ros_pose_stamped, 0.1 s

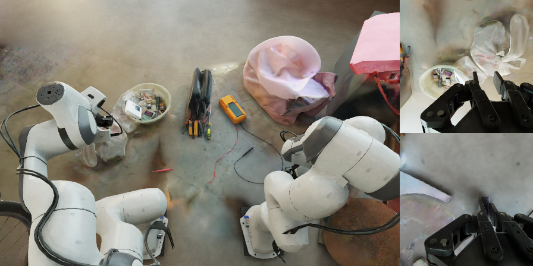R 179 -444 21, -34 9 -94, 20 98 2, 12. L 315 407 335, 26 3 -97, -15 99 0, 31. Camera -120 32 1117, 46 -1 -89, -1 -100 1
right_pose: {position: {x: 0.1788, y: -0.4440, z: 0.0209}, orientation: {x: -0.099, y: -0.979, z: -0.026, w: 0.174}}
right_gripper: {position: 0.0123}
left_pose: {position: {x: 0.3152, y: 0.4065, z: 0.3348}, orientation: {x: -0.072, y: 0.989, z: 0.008, w: 0.130}}
left_gripper: {position: 0.0311}

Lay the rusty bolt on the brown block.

right_pose: {position: {x: 0.2021, y: -0.4648, z: 0.0678}, orientation: {x: -0.073, y: -0.981, z: -0.016, w: 0.176}}
right_gripper: {position: 0.0000}
left_pose: {position: {x: 0.3151, y: 0.4066, z: 0.3349}, orientation: {x: -0.073, y: 0.989, z: 0.008, w: 0.130}}
left_gripper: {position: 0.0305}
